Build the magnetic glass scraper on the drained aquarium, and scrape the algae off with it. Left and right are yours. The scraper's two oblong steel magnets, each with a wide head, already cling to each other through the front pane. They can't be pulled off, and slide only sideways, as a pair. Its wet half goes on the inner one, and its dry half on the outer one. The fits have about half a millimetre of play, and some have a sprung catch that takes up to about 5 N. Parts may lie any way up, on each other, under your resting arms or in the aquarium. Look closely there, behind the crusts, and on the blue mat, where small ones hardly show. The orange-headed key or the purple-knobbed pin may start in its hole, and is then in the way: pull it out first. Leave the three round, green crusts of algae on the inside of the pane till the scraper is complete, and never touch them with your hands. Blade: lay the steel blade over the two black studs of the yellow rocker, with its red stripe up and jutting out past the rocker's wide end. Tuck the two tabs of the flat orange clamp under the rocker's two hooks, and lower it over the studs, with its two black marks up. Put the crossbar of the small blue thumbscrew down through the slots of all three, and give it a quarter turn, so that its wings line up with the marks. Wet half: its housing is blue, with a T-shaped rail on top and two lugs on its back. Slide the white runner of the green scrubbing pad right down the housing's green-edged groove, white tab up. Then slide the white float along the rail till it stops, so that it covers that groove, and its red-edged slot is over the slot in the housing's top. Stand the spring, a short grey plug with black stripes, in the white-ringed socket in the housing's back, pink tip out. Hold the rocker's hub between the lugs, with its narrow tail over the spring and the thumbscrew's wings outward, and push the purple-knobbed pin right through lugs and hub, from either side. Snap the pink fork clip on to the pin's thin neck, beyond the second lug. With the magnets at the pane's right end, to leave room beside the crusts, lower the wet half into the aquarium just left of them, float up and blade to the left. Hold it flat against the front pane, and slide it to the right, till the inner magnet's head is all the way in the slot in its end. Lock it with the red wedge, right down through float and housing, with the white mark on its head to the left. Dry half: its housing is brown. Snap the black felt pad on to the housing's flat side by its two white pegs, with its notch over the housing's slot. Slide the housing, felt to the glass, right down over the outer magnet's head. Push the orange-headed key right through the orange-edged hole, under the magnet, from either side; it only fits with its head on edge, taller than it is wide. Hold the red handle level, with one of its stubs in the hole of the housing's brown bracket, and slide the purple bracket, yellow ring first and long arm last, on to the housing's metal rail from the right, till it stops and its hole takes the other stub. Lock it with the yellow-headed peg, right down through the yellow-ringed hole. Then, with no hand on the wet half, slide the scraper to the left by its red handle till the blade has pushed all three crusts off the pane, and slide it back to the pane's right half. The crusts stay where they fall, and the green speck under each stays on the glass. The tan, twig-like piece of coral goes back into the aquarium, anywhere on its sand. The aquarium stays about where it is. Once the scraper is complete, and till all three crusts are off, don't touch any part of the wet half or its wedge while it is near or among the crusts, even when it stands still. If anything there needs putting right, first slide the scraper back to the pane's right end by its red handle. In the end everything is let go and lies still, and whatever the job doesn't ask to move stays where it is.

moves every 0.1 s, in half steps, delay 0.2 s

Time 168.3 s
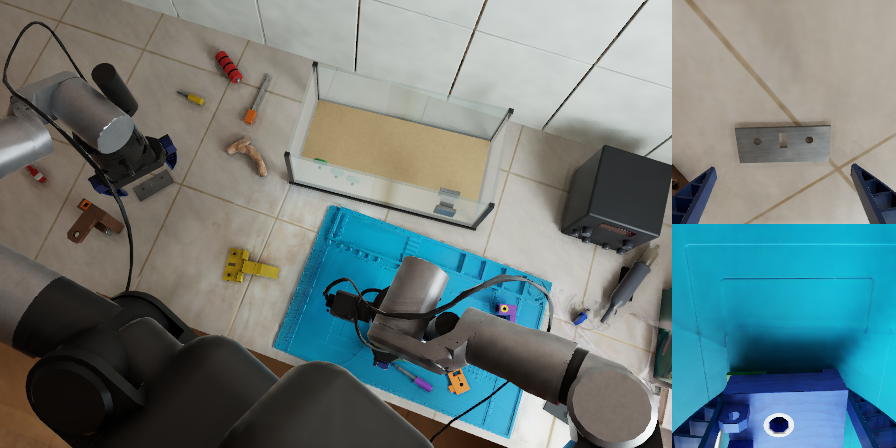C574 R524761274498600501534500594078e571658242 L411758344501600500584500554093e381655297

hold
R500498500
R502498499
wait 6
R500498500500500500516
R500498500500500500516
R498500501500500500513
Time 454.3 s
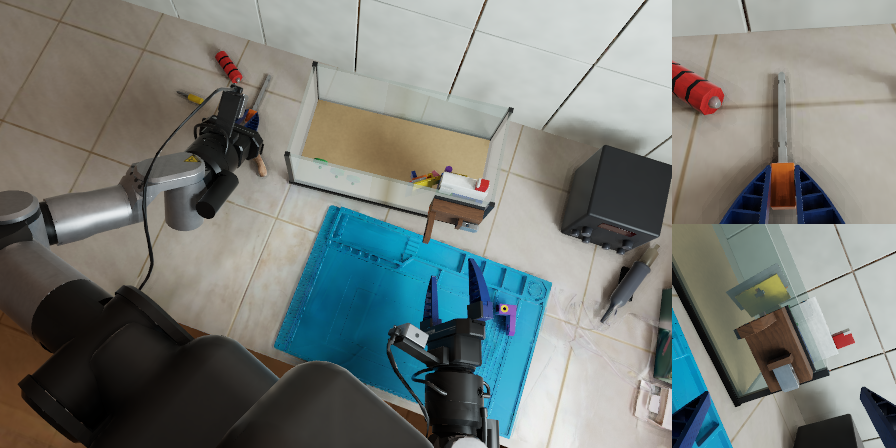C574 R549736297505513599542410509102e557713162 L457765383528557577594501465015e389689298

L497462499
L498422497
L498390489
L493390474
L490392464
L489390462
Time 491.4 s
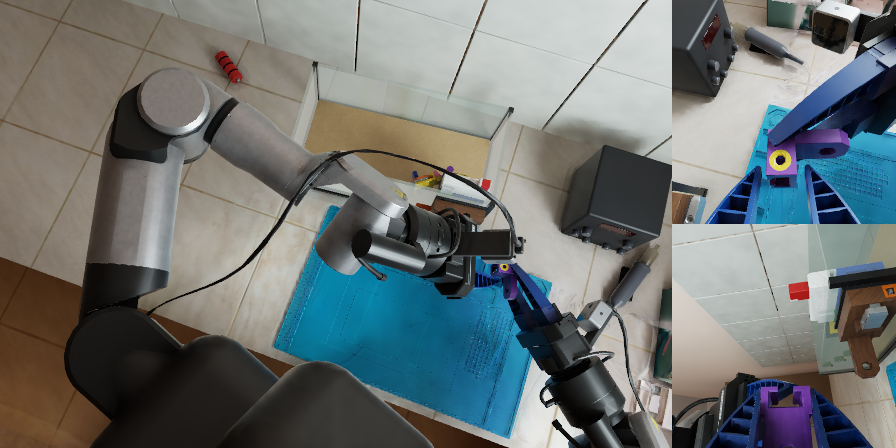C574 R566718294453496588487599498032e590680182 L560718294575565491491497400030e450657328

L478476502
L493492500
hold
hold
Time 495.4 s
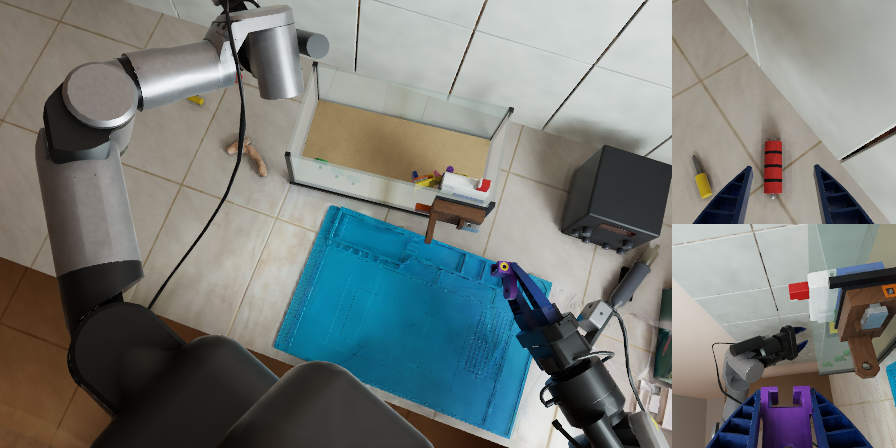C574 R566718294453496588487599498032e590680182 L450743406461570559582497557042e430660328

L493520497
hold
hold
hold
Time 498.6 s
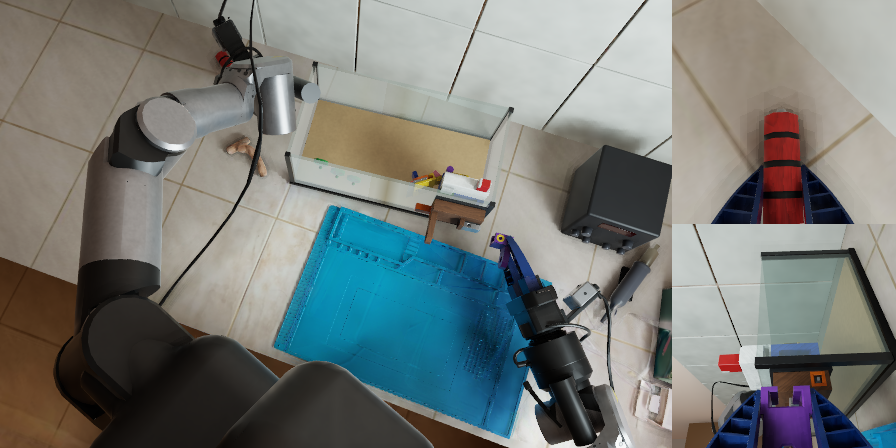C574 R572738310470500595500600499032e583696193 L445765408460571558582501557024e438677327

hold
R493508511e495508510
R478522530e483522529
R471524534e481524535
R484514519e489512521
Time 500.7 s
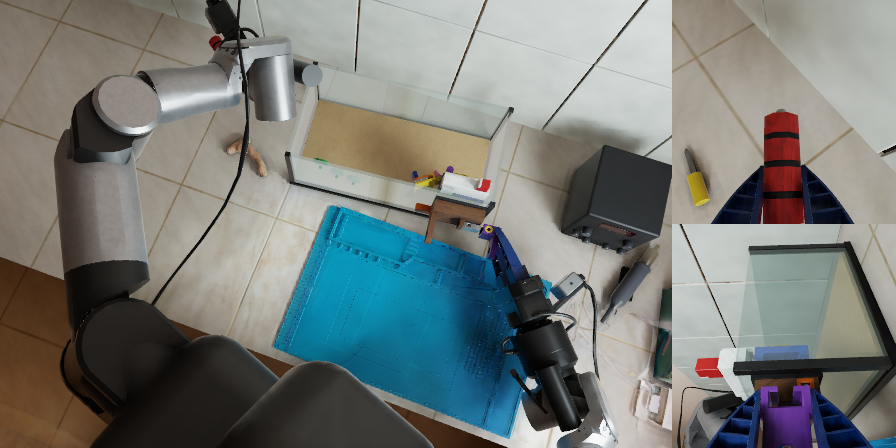C574 R568742315470500595500600500032e580699198 L447743403459571558582502557024e430663328

L514446489
L509482499
hold
hold
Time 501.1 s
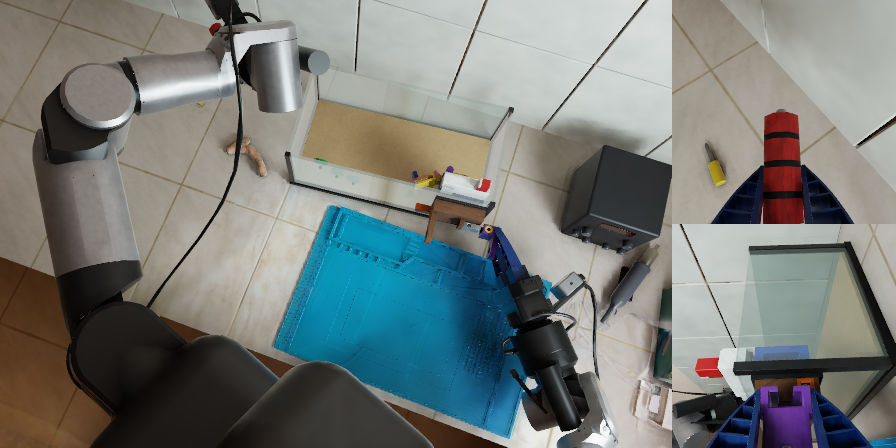C574 R568742315470500595500600500032e580699198 L449732401459571558582501557024e428657328

L511498498500504500490e500498500
L532496495497512499490e503498501
L561492493494526501490e507496500
L595486486495540503490e513494502
L621480475493552504490e514492501
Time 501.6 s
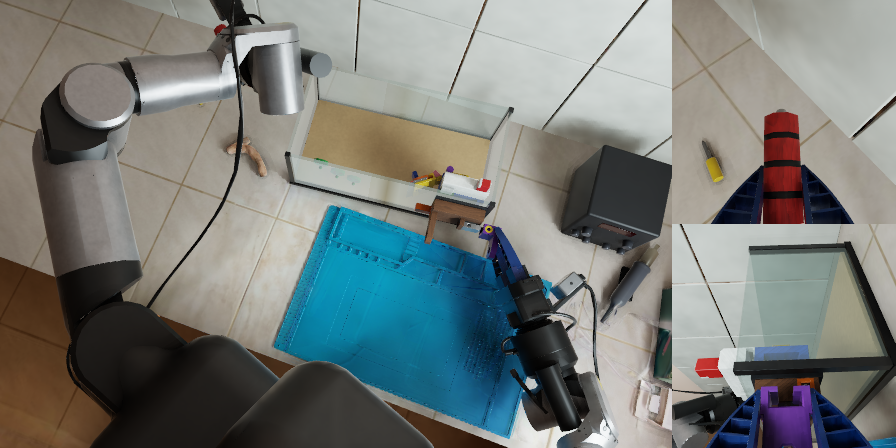C574 R568742315470500595500600500032e580699198 L454732400464572559587503549024e428657328

L641474463493564507490e515490502
L656464452497572507490e517488501
L667456435500578507490e520486502
L671446419504584510490e523486500
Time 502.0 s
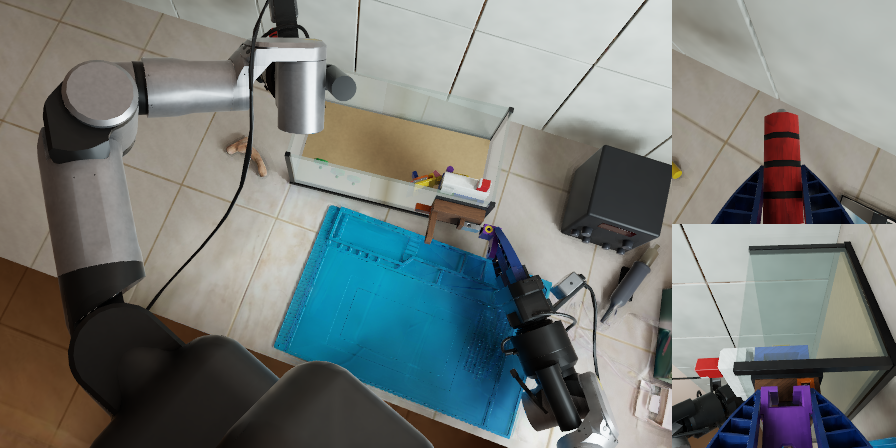C574 R568742315470500595500600500032e580699198 L482727393489574567599510505024e431655328

L671436400509588511490e523484500
L662428385515590512490e525484499
L652424372520590514490e525484499
L636422363525588510490e525484499
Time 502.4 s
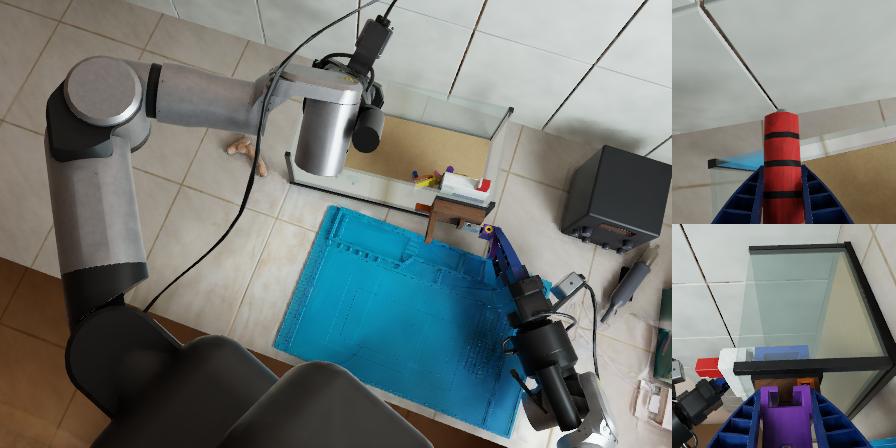C574 R568742315470500595500600500032e580699198 L516715373525571566581522446024e435652328

L620420351530586510490e522482498
L597422349533582508490e521482496
L580426350535578504490e518482496
L558436361535568504490e517484497
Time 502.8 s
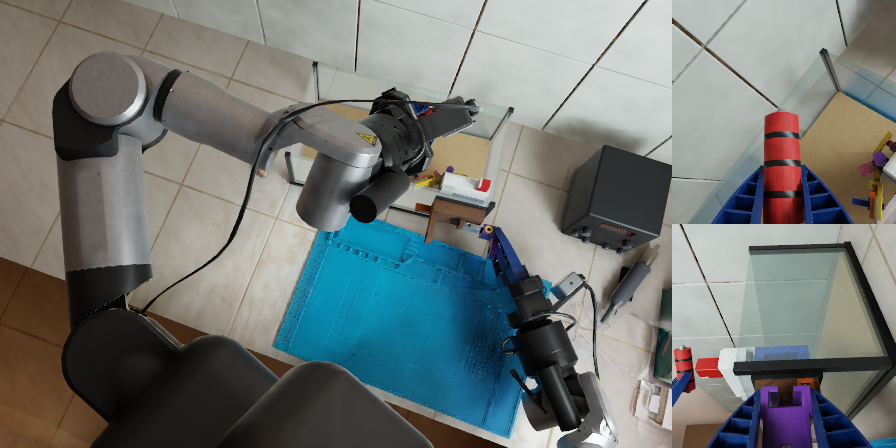C574 R568742315470500595500600500032e580699198 L540700343558562553531543415024e440649328

L543444371534560502490e518486496
L532450387531552500490e514488496
L521460408525542499490e510490496
L512470432518530498490e508492498
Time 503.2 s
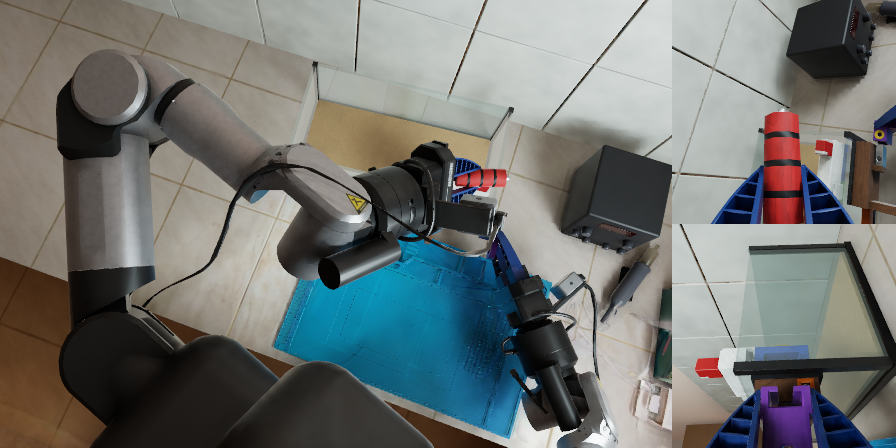C574 R568742315470500595500600500032e580699198 L550689317576553537492564424024e443646327

L505482459512518500490e506494499
L503492482504508500490e504498500
L502496492
L502498496
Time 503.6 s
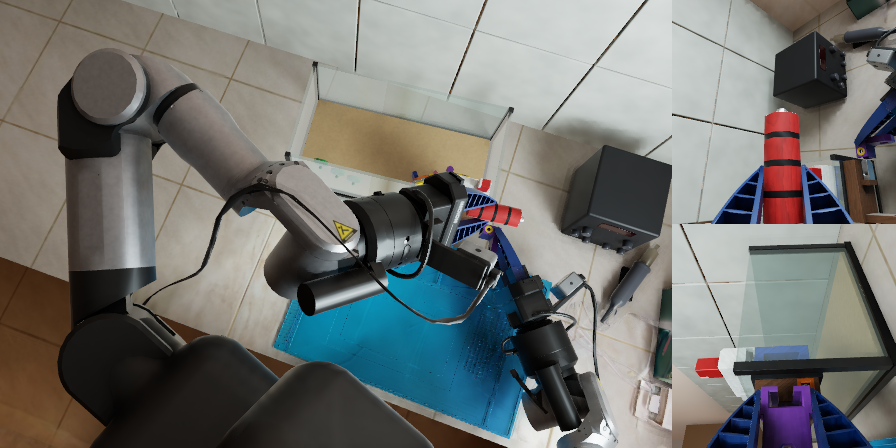C574 R568742315470500595500600500032e580699198 L551685308581550530482571432024e444645327

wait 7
L501506502e503504501
L506524510500498500490e507518503
L511552519498496501490e513534506
L513578525498494501490e514552508
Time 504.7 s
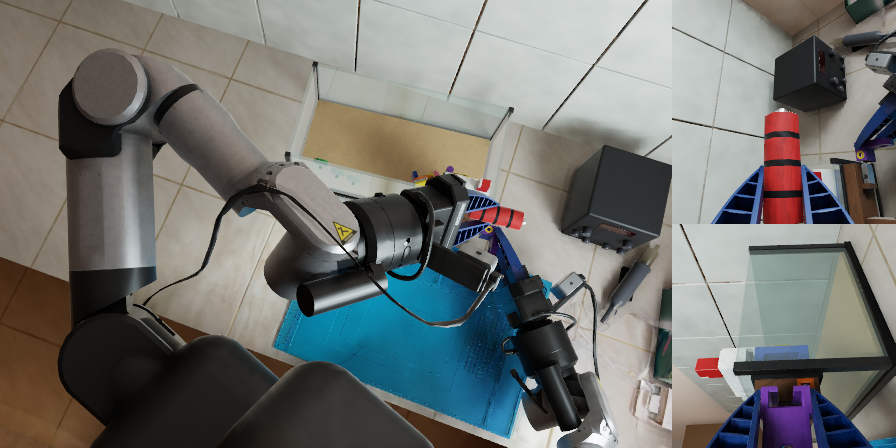C574 R568742315470500595500600500032e580699198 L552686308582549530482571432024e444648327

L510600524498494501490e514566508
L504618518e510576505
L497628511e508582502
L490630499e505584497
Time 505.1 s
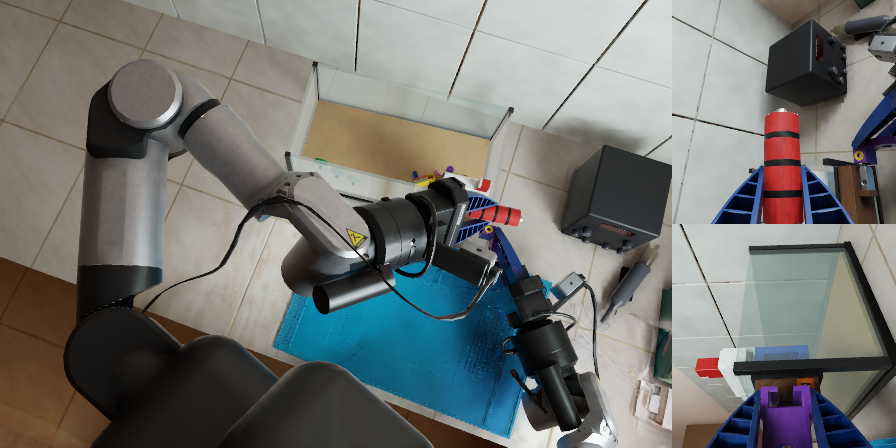C574 R568742315470500595500600500032e580699198 L555704312581548532485571432024e447659328

L485626488499500505490e502582492
L483614475500502504490e498576489
L481594472499504503490e494564487
L482574474e491546489
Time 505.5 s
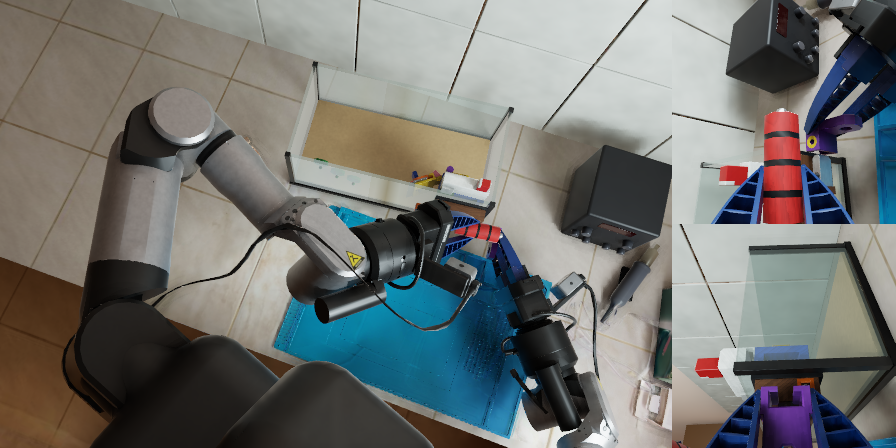C574 R568742315470500595500600500032e580699198 L554727311581549532484572432024e448674327

L487544487498502501490e494528494
L494520494e496510498
L497506502
L497502502
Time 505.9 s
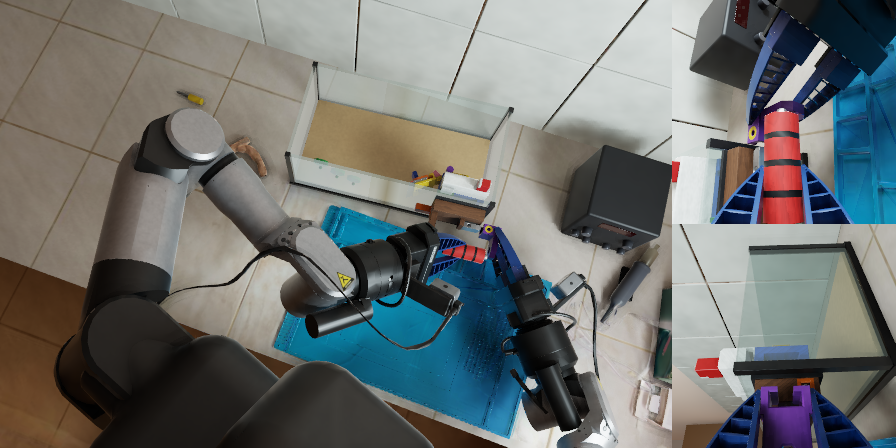C574 R568742315470500595500600500032e580699198 L552737307582549530482571432024e447682325

L497502502
L497502502
L497502502
L497502502
L498502504
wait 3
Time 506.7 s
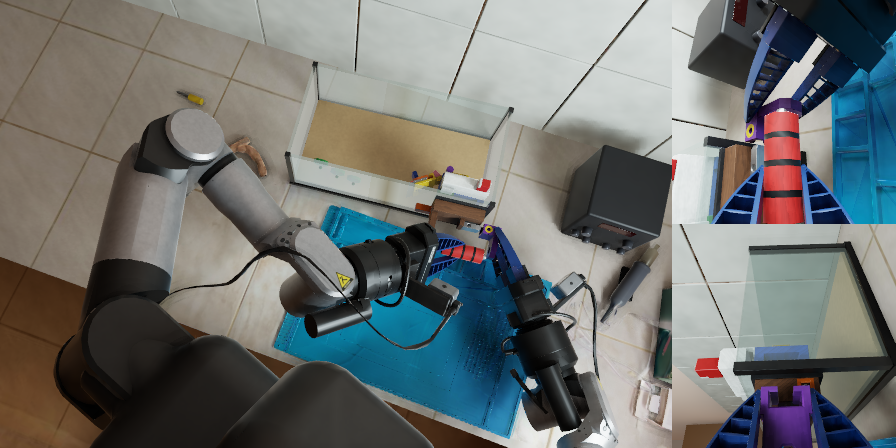C574 R568742315470500595500600500032e580699198 L551737307582550530482571432024e446682325

L500512512e496502500
L500530531e487506498
L497536537e486508499
L497522523e493504500
L499506505
hold
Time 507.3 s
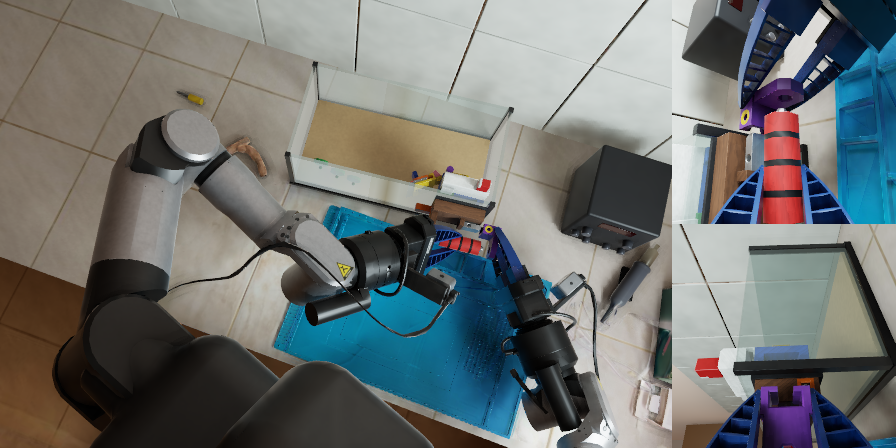C574 R568742315470500595500600500032e580699198 L551742312581550530482571432024e445683325

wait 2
L497502502e497500499
L493506504502500499490e493502500
L491508505e493504500
L494506501e495502499
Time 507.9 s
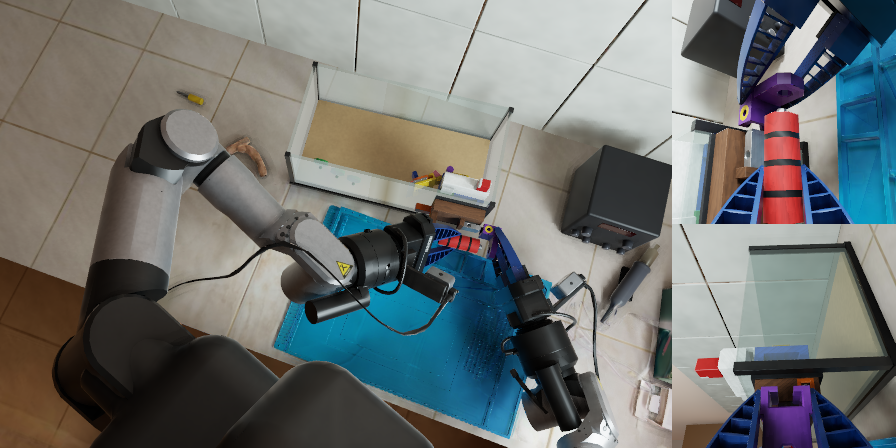C574 R568742315470500595500600500032e580699198 L551743313582549530482571432024e444683325

hold
hold
hold
hold
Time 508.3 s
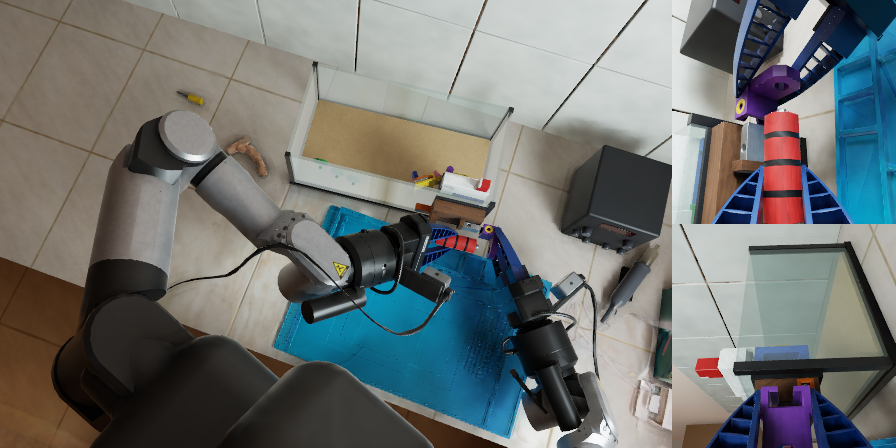C574 R568742315470500595500600500032e580699198 L550743313582549530482571432024e443683325

L497500502
L492500502
L494500501
L496500500
L492500502
L492502502
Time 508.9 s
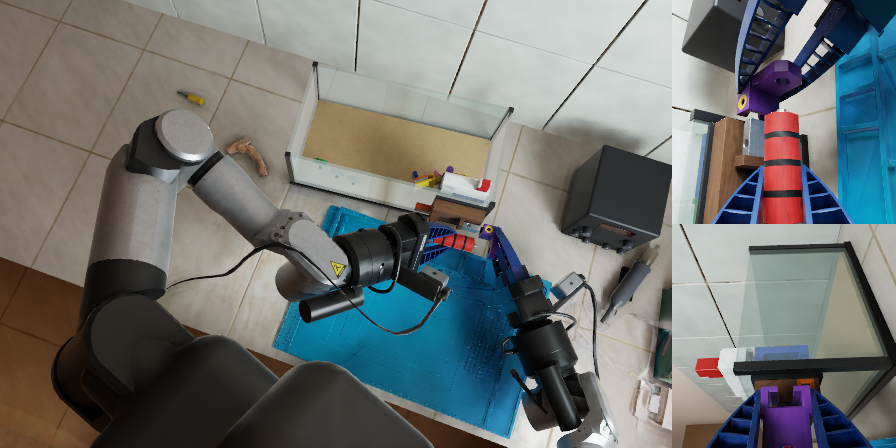C574 R568742315470500595500600500032e580699198 L549743313582549530482572432024e442683326

L496502500
hold
L498504501
L498504501
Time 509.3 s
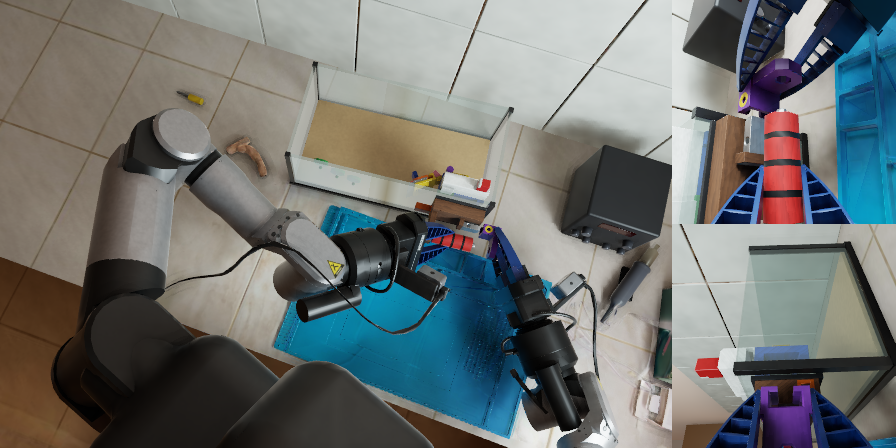C574 R568742315470500595500600500032e580699198 L548743313582549530482572432024e442683326

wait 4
Re498502501
R496498498e500502500
R496498498503498501490e500502500
R496500498e498502501
R497504499
hold
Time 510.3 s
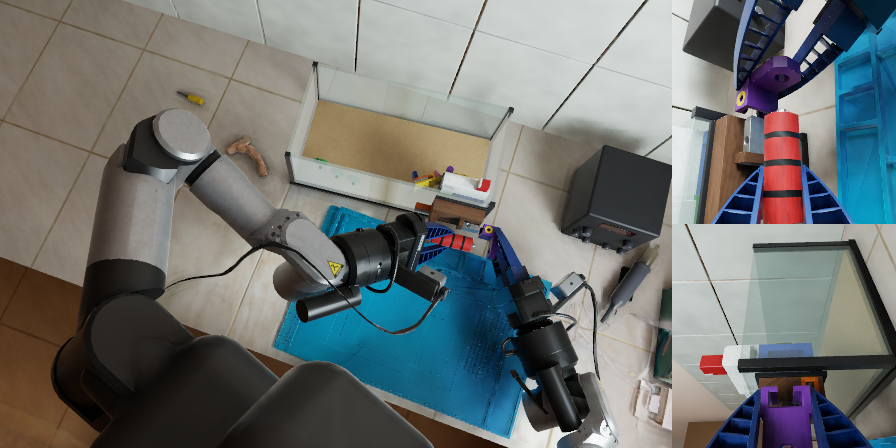C574 R568741315469499595500600501032e580699197 L548743313582549530482572432024e442683326

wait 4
R494500501
R490500504
R490500504
R492500502
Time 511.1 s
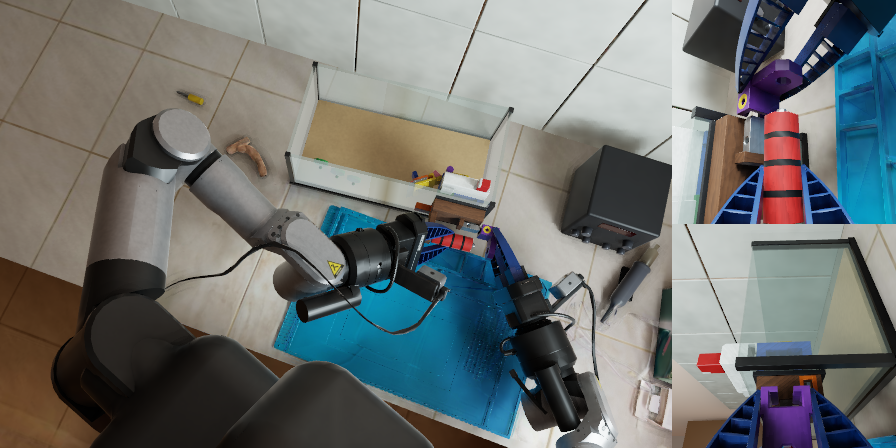C574 R567741315469499595500600501032e580700198 L548743313582549530482572432024e442683326

R489500502
R488500503
R489500502
R496500500
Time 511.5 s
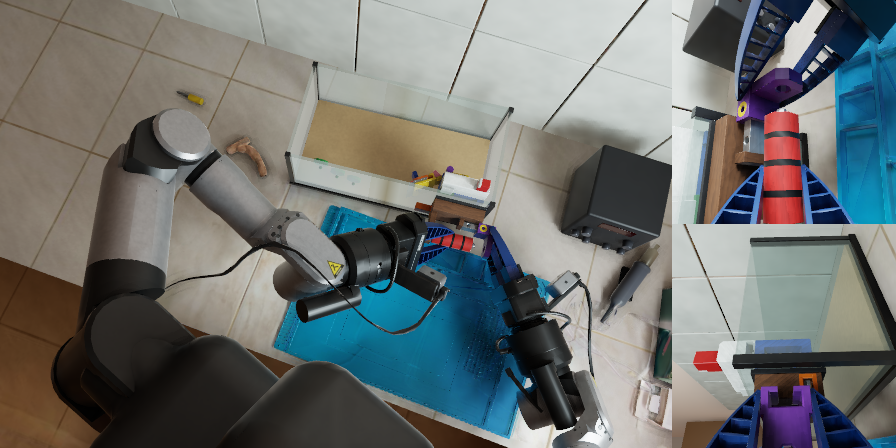C574 R565741316469499595500600501032e580700198 L548743313582549530482572432024e442683326

hold
hold
R500500500500500500514
R500500500500500500509
R500500500500500500507
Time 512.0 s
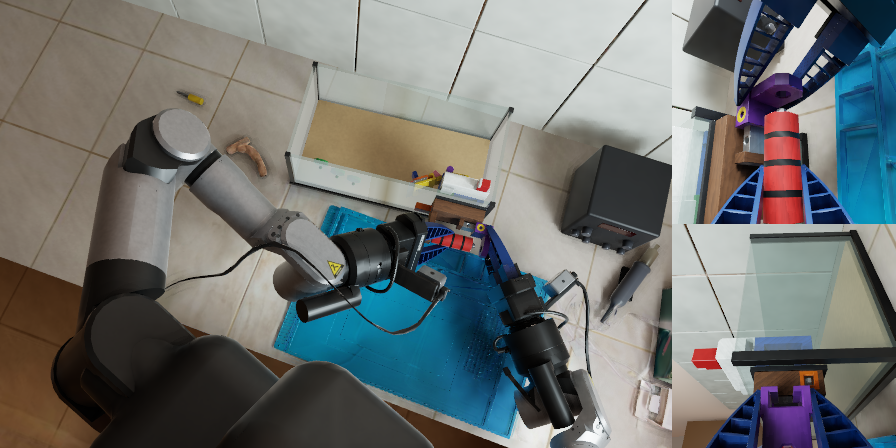C574 R565741316469499595500600501033e580700198 L548743313582549530482572432024e442683326

hold
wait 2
R510500496e502498499
R527500491e504494500
R535500488e505492501
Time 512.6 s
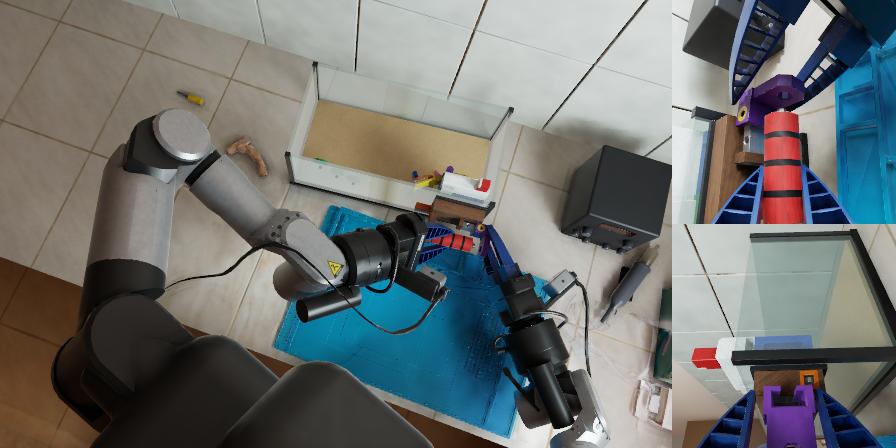C574 R565741316469499595499600501041e580700198 L548743313582549530482572432024e442683326

R524502493e504494500
R509500499
R504500500
R504498500
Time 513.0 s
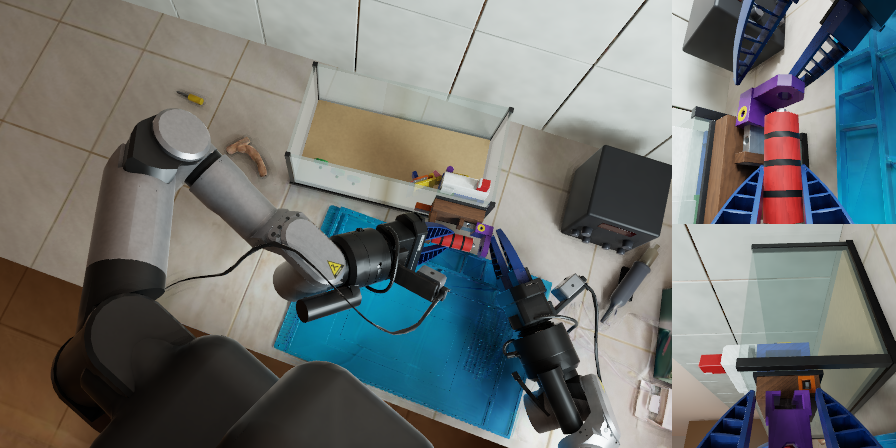C574 R569741314469499595500600501041e580700198 L548743313582549530482572432024e442683326

hold
hold
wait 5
R500500500500500500481
R500500500500500500481
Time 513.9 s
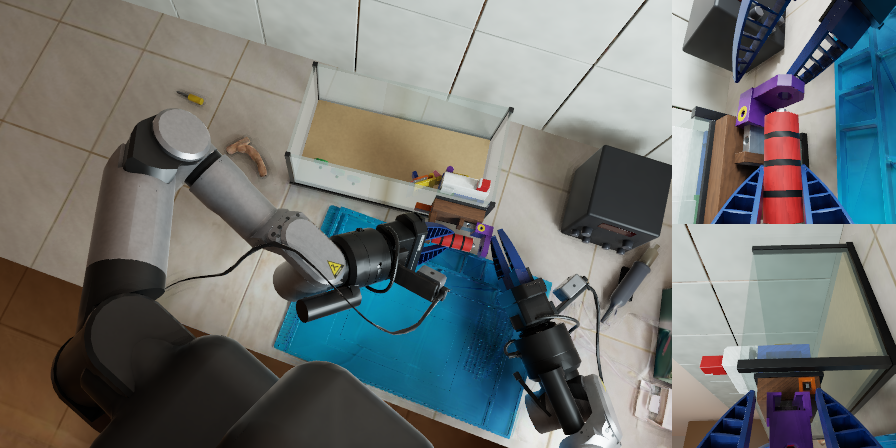C574 R569741314469499595500600501041e580699198 L548743313582549530482572432024e442683326

R500500500500500500490
hold
hold
hold
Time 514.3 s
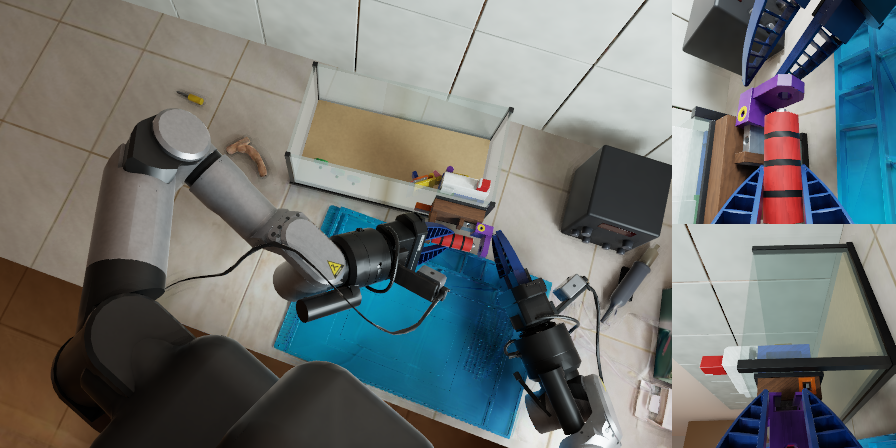C574 R569741314469499595500600501023e580699198 L548743313582549530482572432024e442683326

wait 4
R497500502
R492500502
R488500503
R492500502
R492500502
R489500502
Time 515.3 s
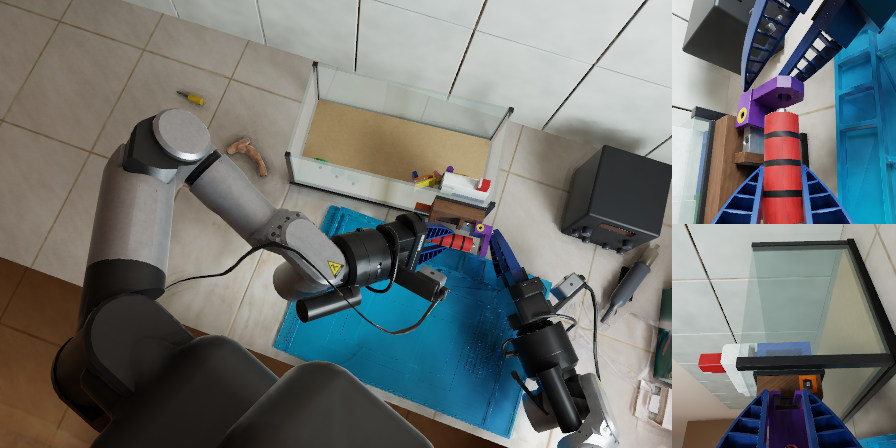C574 R568741314469499595500600501023e580699197 L548743313582549530482572432024e442683326

R485500502
R491502501
R492500502
R490500504
